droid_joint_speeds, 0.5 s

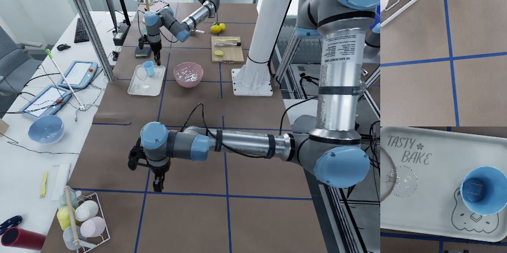R joints 43 -25 59 -89 118 52, 630 -26 136, -1 -1 -100, 7 -100 1, 21. L joints -89 -89 -95 -92 -136 0, 494 806 232, 3 1 -100, -8 -100 -1, 88. Camera 366 1113 1017, 3 -58 -82, -100 -4 -1

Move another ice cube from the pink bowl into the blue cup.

[0.08, 0.07, -0.22, 0.11, 0.05, -0.06, 1.00, 0.00, 0.00, 0.00, 0.00, 0.00, 0.00, 0.00]
